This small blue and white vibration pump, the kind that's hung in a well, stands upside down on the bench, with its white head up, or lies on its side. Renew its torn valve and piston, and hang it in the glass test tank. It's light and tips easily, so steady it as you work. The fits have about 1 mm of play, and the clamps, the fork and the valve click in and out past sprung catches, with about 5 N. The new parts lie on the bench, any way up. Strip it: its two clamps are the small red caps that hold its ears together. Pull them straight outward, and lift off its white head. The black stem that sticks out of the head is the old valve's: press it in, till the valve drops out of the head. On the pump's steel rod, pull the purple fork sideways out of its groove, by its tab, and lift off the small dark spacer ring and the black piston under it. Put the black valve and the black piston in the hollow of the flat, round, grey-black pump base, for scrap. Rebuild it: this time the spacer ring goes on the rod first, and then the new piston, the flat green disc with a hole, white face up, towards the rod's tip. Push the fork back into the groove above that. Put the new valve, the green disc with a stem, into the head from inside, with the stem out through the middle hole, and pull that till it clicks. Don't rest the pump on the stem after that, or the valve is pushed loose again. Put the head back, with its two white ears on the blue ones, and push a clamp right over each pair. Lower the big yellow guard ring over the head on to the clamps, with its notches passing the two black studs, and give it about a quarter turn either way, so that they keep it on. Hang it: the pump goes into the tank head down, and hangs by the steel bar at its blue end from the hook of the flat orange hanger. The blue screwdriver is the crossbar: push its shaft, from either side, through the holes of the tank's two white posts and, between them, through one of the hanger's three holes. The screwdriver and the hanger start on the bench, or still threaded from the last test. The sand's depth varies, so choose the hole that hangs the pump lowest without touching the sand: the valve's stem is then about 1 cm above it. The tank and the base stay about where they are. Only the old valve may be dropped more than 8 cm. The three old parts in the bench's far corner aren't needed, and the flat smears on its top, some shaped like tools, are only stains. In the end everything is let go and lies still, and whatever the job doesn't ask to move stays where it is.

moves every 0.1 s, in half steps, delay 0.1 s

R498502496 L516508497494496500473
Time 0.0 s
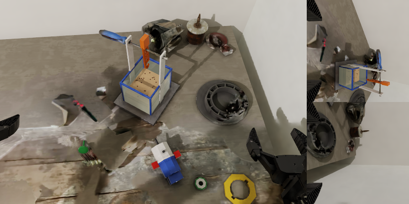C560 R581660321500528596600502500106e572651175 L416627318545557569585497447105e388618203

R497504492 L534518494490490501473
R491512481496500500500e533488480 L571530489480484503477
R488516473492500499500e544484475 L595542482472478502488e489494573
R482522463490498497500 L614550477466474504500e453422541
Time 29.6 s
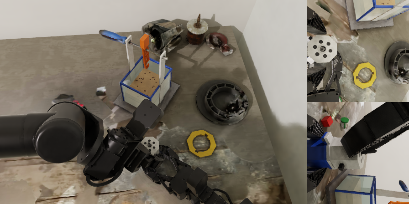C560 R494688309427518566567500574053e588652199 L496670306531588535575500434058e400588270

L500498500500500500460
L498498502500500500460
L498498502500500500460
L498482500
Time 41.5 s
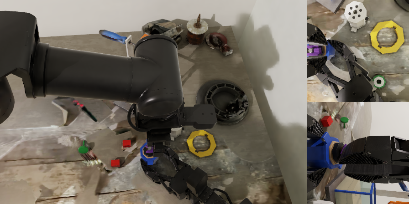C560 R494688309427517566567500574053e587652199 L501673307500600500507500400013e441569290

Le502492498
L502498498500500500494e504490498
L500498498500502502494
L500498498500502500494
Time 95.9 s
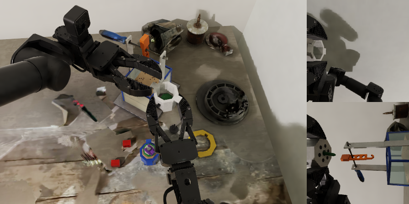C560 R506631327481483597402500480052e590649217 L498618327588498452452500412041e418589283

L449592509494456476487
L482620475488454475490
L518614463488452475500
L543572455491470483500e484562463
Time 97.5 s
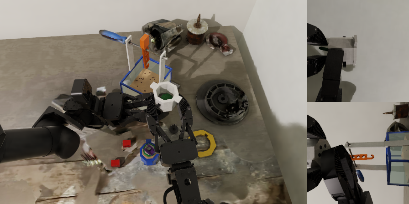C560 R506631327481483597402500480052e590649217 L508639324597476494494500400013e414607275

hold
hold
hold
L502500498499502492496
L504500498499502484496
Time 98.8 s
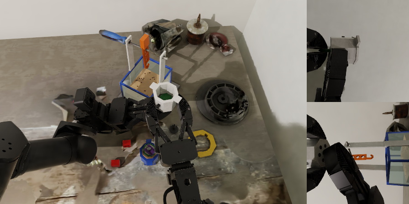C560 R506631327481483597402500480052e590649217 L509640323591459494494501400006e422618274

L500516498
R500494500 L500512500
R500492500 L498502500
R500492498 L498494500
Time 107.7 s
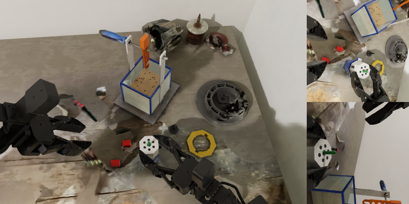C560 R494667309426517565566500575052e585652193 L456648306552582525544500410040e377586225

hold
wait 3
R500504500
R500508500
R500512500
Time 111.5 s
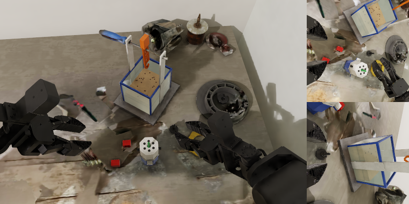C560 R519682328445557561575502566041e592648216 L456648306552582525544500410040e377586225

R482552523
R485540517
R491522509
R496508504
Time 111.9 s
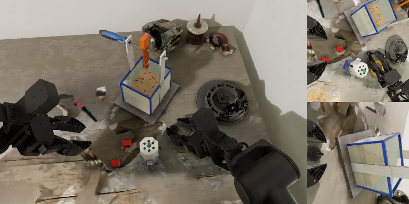C560 R515690333446559560575500566041e588648222 L456648306552582525544500410040e377586225

R498498504
R498496502
R498496502
R498496502
R498496502
R498496502
R498496502
R498498502
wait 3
R502500500500492500500
R504500498500486500500
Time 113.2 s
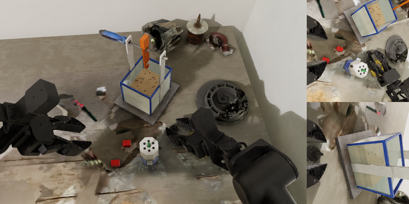C560 R514690333445559560574501567041e588648222 L456648306552582525544500410040e377586225

R512502501500492498460
R506502500500498498460
R500502498500500500471
R502502500500500500490
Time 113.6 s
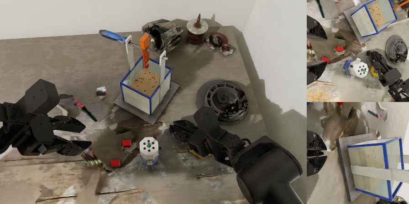C560 R515690333442559557570500571008e590646223 L456648306552582525544500410040e377586225

R502502500500500500495
R502504498500500500495
R502504498500500500495
R502486498
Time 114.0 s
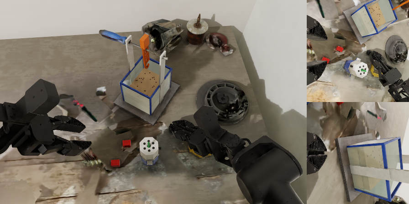C560 R515690334442558557570500571006e590646224 L456648306552582525544500410040e377586225

R502466498
R519436509500506500495
R539422521500512500495
R575444541502522500495
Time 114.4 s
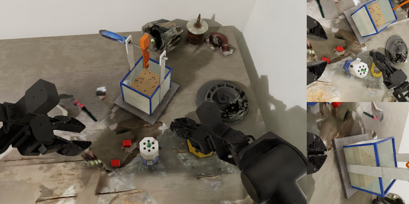C560 R517682334444559557572501569006e591646224 L456648306552582525544500410040e377586225

R603472553504530500495
R617492552500534498495
R617496548498534500495
R613492550500534502495
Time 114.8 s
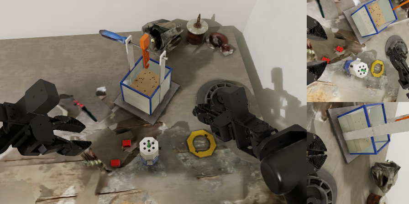C560 R537675344457559569585499553006e591645225 L456648306552582525544500410040e377586225

R615494550500536500495
R599500543498530500495
R586502540498526500495e503492514
R551524523500516500495
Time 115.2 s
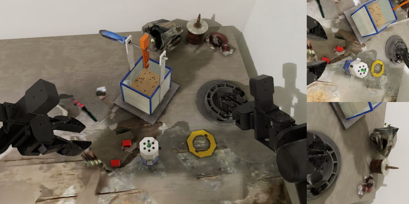C560 R558675353473559576594500533006e590645226 L456648306552582525544500410040e377586225

R521542509
R506552496
R502548494
R502528496
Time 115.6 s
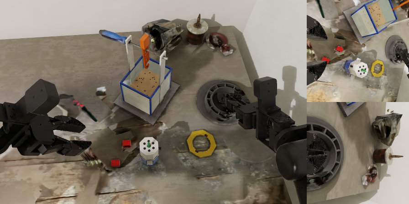C560 R562681356477558578596500529006e591645226 L456648306552582525544500410040e377586225

R502514494
hold
hold
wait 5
R500500500500500500521
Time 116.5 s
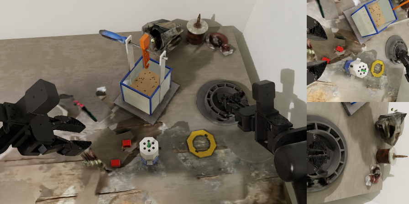C560 R563684356477559578596500529006e590646225 L456648306552582525544500410040e377586225

R500500500500500500521
R500500500500500500517
R500500500500500500507
hold
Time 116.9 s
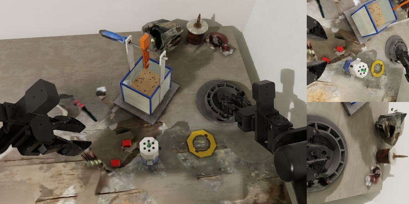C560 R563684355477559578596500529024e591646225 L456648306552582525544500410040e377586225

hold
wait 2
R503484492 L502506500498494502500
R505468484 L504510500496490502500
R506440468 L510522497490482505500
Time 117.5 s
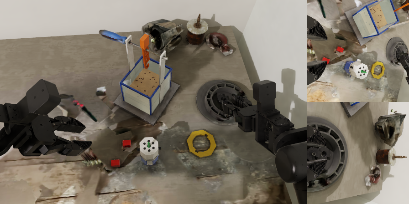C560 R563682354477559577596500529025e591646224 L456649306550582526547499412040e378586227

R505424454 L512534497485472509500
R470456438504500496540 L514542495483468511500
R437498426504502494540 L513546493481464511500
R408532412504494498540 L515550491479464511500
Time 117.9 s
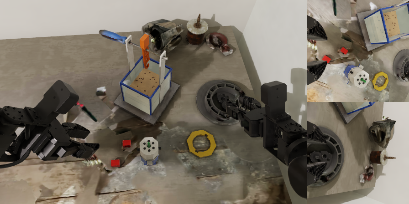C560 R560671344479558579596497528044e592647218 L458656305539588528566495425040e380581236

R405528416508486499523e500514416 L516552493477462511500
R412534412512478499512e526500412 L515552491477462511500
R409532414516472499500 L515554491479462513500
R410538408516466501500 L515554489479462513500
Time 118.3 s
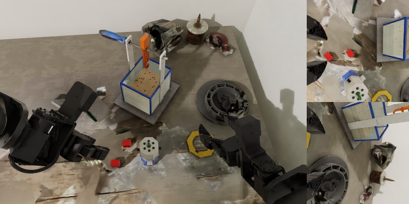C560 R542675328470550581592493538075e592650202 L462665305525594524585491449040e384577249

R408534410518460505500 L515554487479464511500
R414538410518460507500 L515552489479462511500
R414540412515460511500 L515552489479462513500
R407540424513462521500 L515552491479462513500
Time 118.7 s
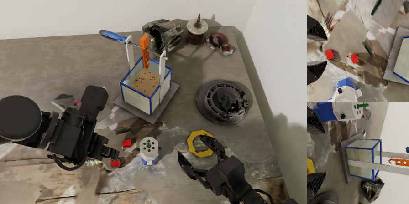C560 R523679311446536576578489561075e599646189 L465675303511598515597492477040e391577260

R402538437510466529500 L515552491479462511500
R414534472502480524500 L513550491483470509500
R428526503499492518500 L511548493485476509500
R440512528501498512500 L504548494492486505500
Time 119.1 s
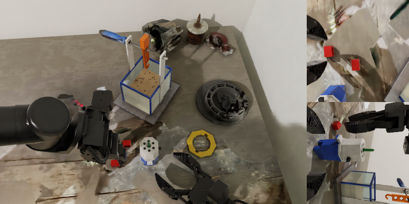C560 R504685301427520565566498575075e594648189 L468685301502600503600498502040e399580270

R449516537 L502548498498494502500
R459508537 L498540498
R466506532 L498530498
R481506517 L498516500
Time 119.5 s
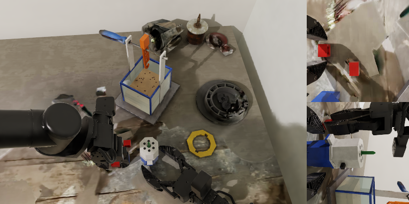C560 R495687308426517565566500575075e586652195 L469693301501600501600499507040e403583273

R494502506 L500506498
hold
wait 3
L502502500
R498502500500500498460 L502502500500498500460
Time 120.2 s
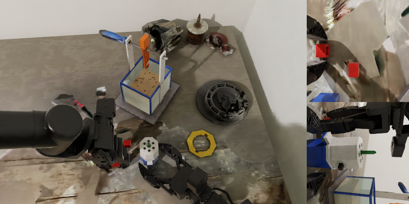C560 R493688309426517565566500575075e584653197 L469695301500600501600500507040e403583274

R500502500500500498460 L500500500500498500460
R500498500500500500460 L500500498500500500471
R500498500500500500460 L500500498500500500476
R500498500500500500460 L500500500500500500476
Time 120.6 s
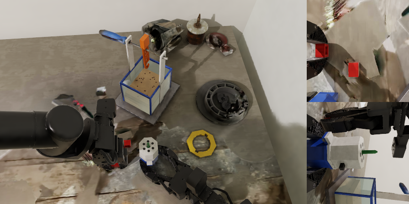C560 R493688309426518565566500576053e584653197 L469695301500600501600500508026e404583274

R500498500500500500460 L500500500500500500476
L500478500
L498458500
L504430472498496500490
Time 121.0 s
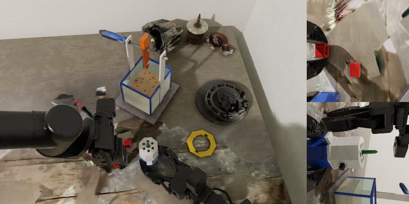C560 R493688309426518564566500576053e584652198 L469693300500600500600500508026e403582273

L508410442496494498490
Re511498509 L535412424494492496490
Re511496509 L555422423494490498490
L588442444492490497490
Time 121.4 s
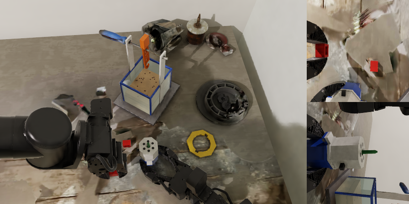C560 R493688309426518565566500575053e585652198 L472677288500600496599501514026e399578269

L610458469490490495490e566508558
L606478511492492497490e576524561
L597494543492490497490
L559518546496492498490
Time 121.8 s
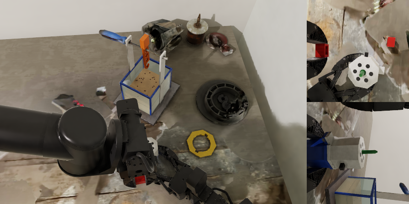C560 R493688309426518564566500576053e586652198 L492670285502599490598501521026e409580278

L526540528
L505544516e508546501
L499542510e502548496
L502524502
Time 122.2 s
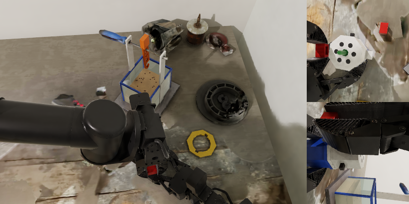C560 R493688309426518564565500576053e586652198 L498677291503599489597500523026e415588282

L500506502
L502498502
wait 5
L500498506
L499498510500498500490
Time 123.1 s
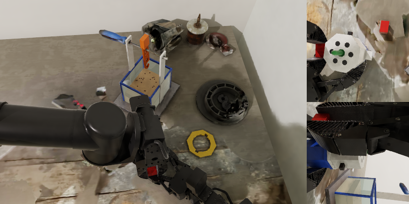C560 R493688309426518564566500576053e586652198 L498679291503599488597500524026e415591281

L497498512500496500490
L497500510e494516494
L495500508e493520491
L494504506
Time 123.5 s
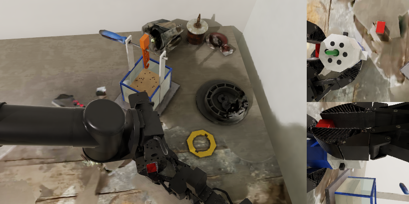C560 R493688309426518564566500576053e586652198 L497679293503599489597500525026e415592281

L494502504
L494502506
L494502506504502500490
L493502510512514503490
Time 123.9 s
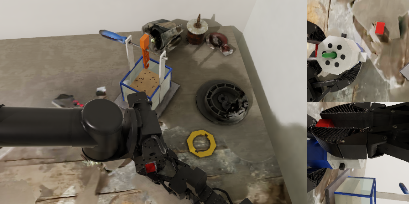C560 R493688309426518565566500576053e586652199 L497679293503599489597500524026e414593280

L495502512518526505490
L495502514516520505490
L497500512510512503490
L498500506504508502490
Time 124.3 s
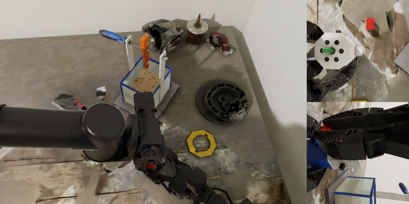C560 R493688309426518565566500575053e586652199 L496679296501600499599500511026e415592281

L500500506
L499500510
L497500514
L497498516
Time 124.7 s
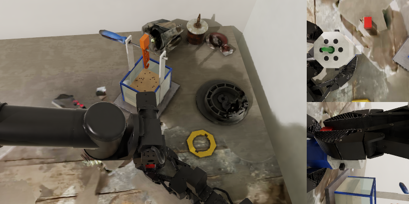C560 R493688309426518565566500575053e586652199 L496680296500600499600500508026e415592281

L497498512
L498498506
L498498502
hold
